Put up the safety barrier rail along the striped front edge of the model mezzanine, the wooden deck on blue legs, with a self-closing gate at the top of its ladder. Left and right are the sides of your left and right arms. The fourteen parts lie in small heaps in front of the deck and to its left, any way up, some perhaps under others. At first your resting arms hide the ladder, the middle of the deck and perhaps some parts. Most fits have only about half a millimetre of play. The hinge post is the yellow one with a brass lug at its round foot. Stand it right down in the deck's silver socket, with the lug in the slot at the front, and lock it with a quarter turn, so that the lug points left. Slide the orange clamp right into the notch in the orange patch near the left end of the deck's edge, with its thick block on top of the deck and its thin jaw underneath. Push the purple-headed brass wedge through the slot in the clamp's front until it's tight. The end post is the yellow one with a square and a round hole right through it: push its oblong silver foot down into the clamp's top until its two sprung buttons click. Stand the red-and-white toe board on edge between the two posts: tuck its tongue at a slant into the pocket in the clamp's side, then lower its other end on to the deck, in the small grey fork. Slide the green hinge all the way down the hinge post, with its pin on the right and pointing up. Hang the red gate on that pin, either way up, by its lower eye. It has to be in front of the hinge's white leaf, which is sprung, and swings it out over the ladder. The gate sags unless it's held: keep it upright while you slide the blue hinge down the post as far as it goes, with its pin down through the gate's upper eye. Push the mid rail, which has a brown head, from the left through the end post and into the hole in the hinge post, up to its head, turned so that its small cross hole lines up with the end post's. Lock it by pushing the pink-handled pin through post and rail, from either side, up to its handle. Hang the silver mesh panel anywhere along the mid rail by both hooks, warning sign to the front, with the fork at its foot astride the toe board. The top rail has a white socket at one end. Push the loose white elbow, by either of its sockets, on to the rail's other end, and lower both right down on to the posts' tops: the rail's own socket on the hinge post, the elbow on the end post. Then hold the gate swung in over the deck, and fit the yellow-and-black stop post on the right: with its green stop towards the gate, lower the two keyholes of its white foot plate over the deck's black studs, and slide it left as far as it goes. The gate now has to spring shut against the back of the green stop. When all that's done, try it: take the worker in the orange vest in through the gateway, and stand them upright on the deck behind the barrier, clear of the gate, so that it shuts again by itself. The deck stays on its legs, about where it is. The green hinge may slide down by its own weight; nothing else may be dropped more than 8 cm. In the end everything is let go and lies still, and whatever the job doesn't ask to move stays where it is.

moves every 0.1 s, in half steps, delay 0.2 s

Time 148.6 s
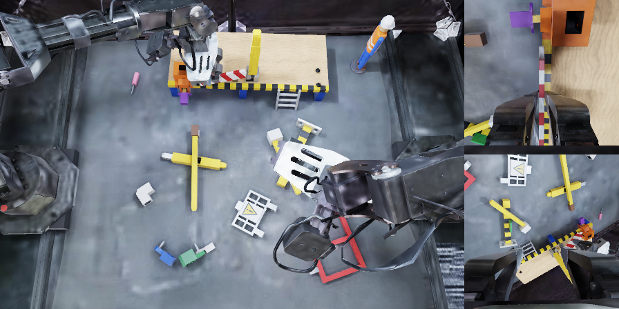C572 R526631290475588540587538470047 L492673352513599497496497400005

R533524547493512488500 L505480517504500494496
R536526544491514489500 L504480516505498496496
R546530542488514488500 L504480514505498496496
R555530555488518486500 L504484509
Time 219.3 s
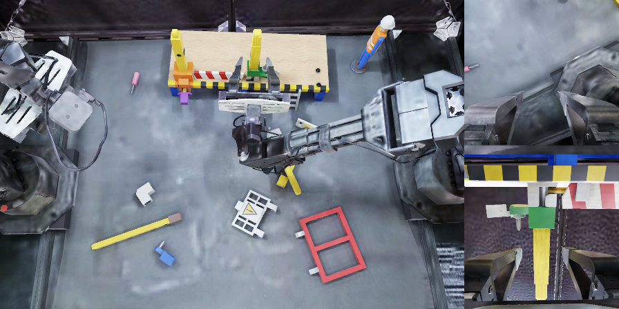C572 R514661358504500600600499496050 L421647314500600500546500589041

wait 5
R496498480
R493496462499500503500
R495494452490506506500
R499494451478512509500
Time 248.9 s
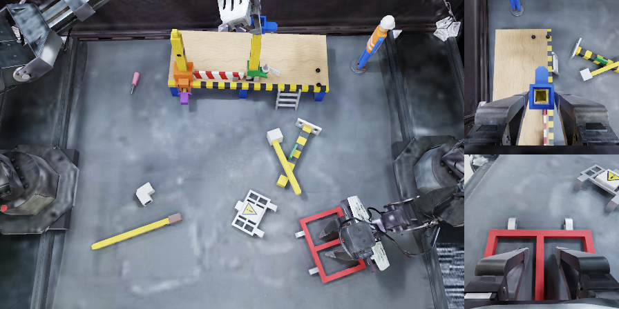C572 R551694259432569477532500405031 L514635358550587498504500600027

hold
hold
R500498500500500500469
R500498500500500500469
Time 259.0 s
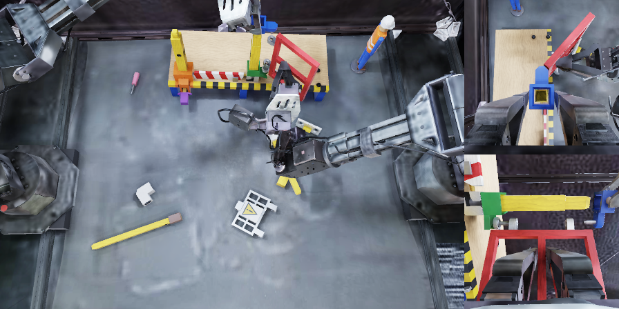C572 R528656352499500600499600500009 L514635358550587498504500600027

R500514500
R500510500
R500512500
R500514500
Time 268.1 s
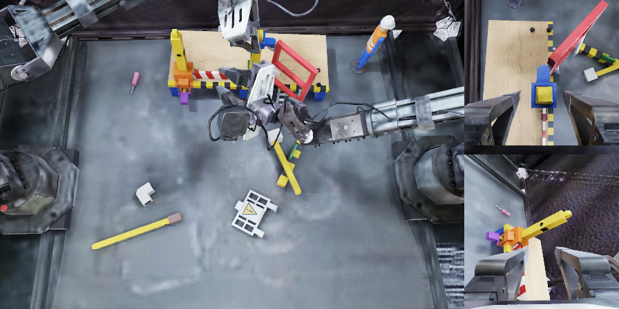C572 R493649338426528561484581443032 L515647359551586496503503600049

R506476456476462495500 L470452495502500499500
R514480455476462490500 L458444487502500499500
R526486459479466487500 L448462463498500501500
R534492462482470484500 L443486446495500504500
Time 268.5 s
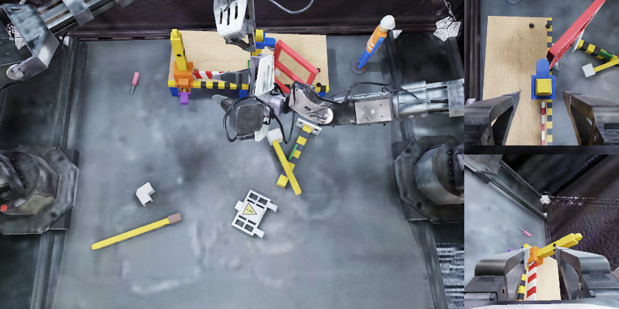C572 R492643330414536537500572430032 L512644358550587495503504600049

R534496473485476485500 L450498447493500505500
R540502477487480484500 L466510438492500508500
R545508479486482482500 L476522428489500511500
R549508477487482479500 L483530418488500514500
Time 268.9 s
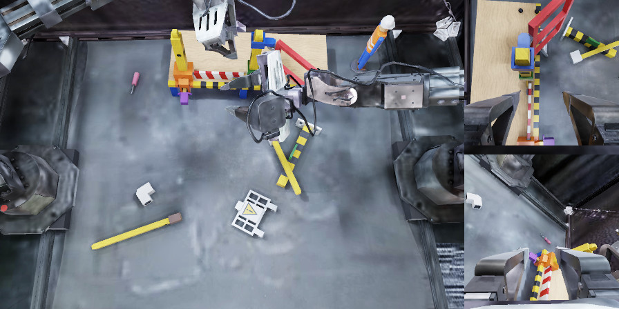C572 R497641323413546517520564426032 L502643352547588493501508600049

R557512481487486475500 L489532416488500518500
R565514484488488472500 L492534419487500521500
R568518487490488472500 L494536418487500521500
R572520492490490470500 L492540419486500523489
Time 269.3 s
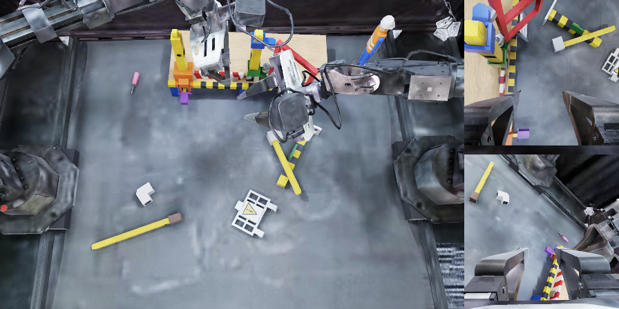C572 R507642318418557504535557426032 L499650339538591486498516599049

R576520495490494470500 L492546419487500525489
R578522496491496469500 L491552421488500529493
R582520499493498468500 L489554420489500531500
R583522502492500466500 L484554420491500530500
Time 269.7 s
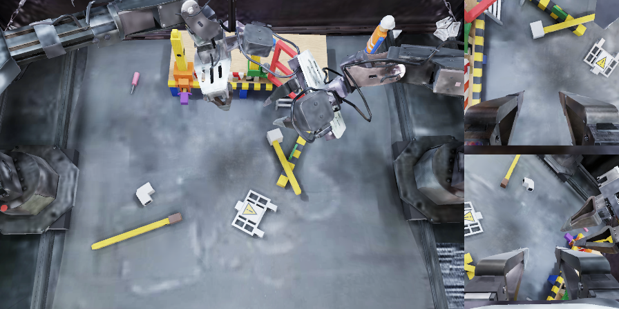C572 R520644316429570497549547426032 L498655327527594479493523597039

R583520502492502466500 L482552421491500530500
R584520504492504466500 L479552424493500531500
R585518506494506466500 L476550426494498533500
R587518505494508466500 L472548427497498534500
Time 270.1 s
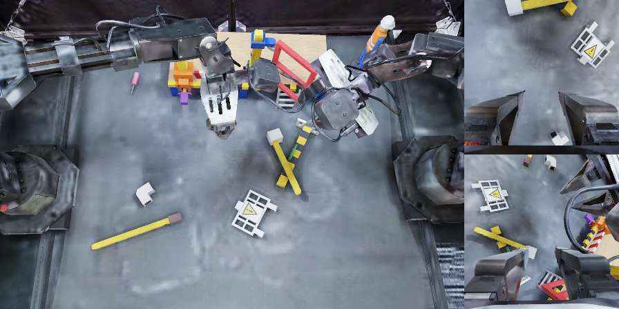C572 R534646316443582495558536426032 L496663314513596474487527595039

R587516507495508467500 L470546428499500533500
R587514507495510467500 L466544430500500532500
R586514508495512467500 L465542432500500532500
R585512506497512467500 L462542434503500533500
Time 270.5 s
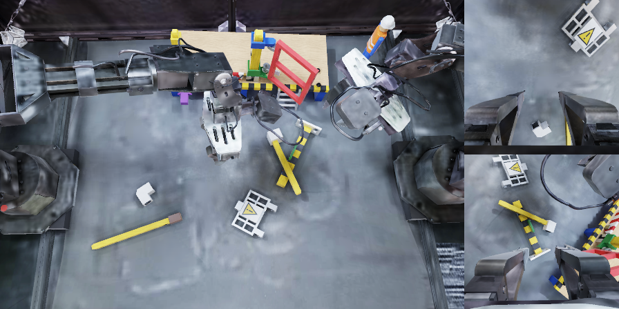C572 R550647317458591496560525424032 L493669302496596472479526594039

R585510506497514467500 L458540435505500533500
R585508506495514467500 L459538437507500532500
R586506503495516467500 L452538438509500533500
R584504504497516467500 L448540437510500535500
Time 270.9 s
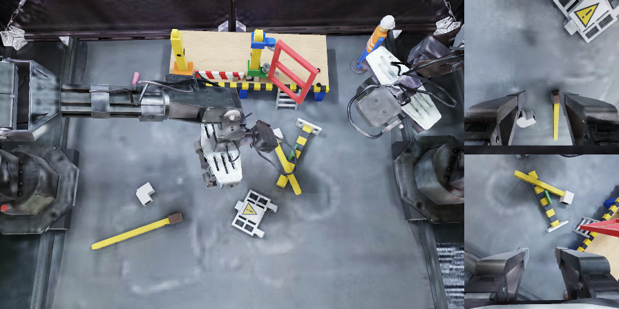C572 R565648318475597500559515420032 L487675291481594473472521594039

R568504502497514473500 L454534448510500530500
R555504501497512477500 L456530456511502526500
R545504499496512480500 L459526465510502524500
R539504499495510483500 L462526470509502522500
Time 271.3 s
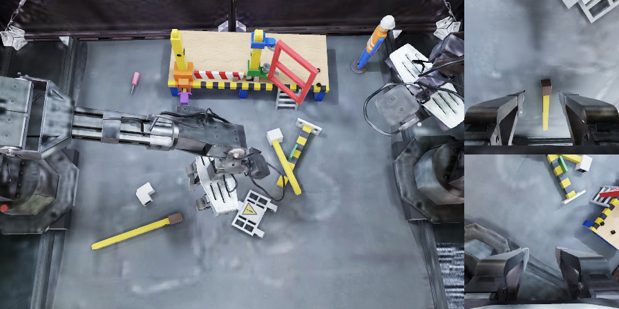C572 R578647319489599502554508416032 L481681282466591478468511594039

R532504498494508485500 L468522474508502518500
R517506499493506488500 L472524484505502513500
R508506499494504492500 L476522490503502507500
R502506499495504493500 L480522493502502506500
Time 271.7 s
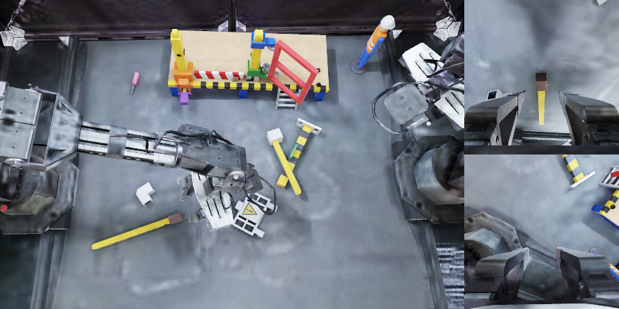C572 R585646319496600503550504414032 L476684277458589481467504594039

R499506498496502495500 L482522494502502506500
R497506499494502496500 L484520492502502506500
R497506499494502496500 L482522492502502506500
R497506499494502496500 L484518492502502506500
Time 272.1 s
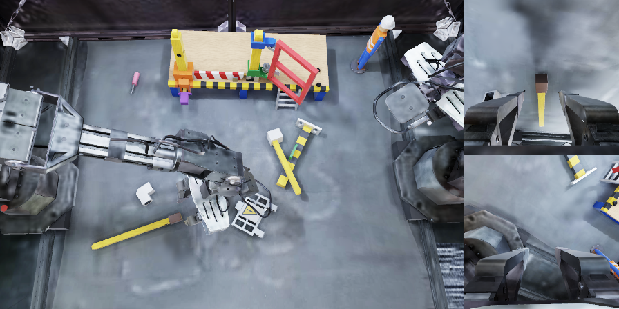C572 R585646319497600503549504413032 L474686276457588482466503594039

L487514495
L490508496
L490506496
L490506496
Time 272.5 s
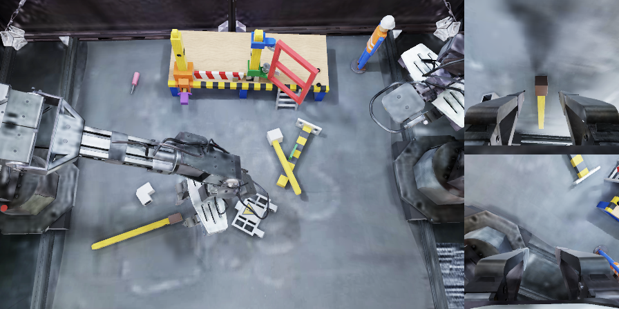C572 R585647319499600501549501413032 L474688276456588482466503594039

L490506496
L493504499
L496502502
hold
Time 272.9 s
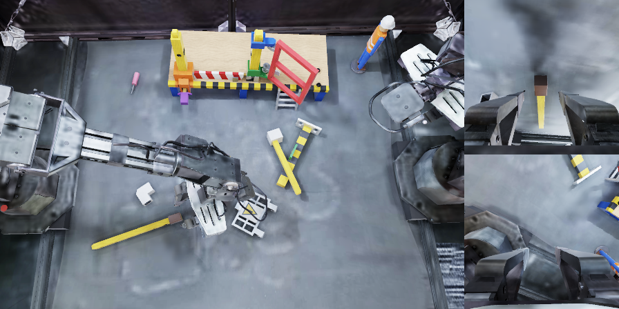C572 R585647319500600500549500413032 L473689275455588483467502594039

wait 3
L499504498
L495510498
L493514494
L491514495502500499500
L493514494
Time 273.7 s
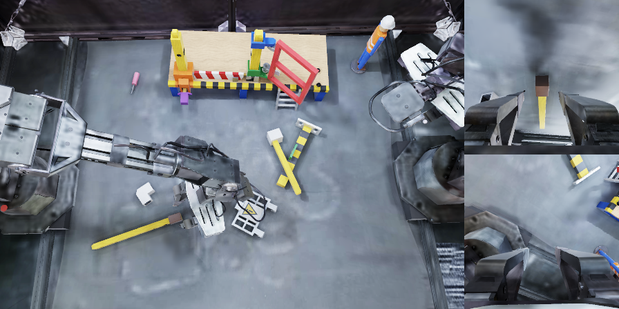C572 R585647319499600500549501413032 L472690275454587483467501594039

L493514494
L492514497
L495510498
L492512497
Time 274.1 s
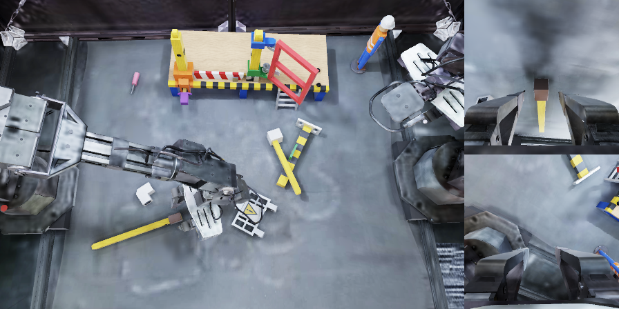C572 R585647319499600500549501413032 L470692275454588484467500594039

L494514496
L492516497
L494512496
L497506499
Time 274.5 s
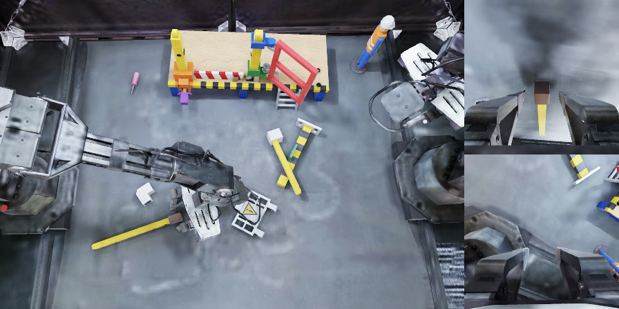C572 R585647319499600500549501413032 L469694274454588484467500594039

L497504499
hold
hold
L499500498500500500461
L499500498500500500461
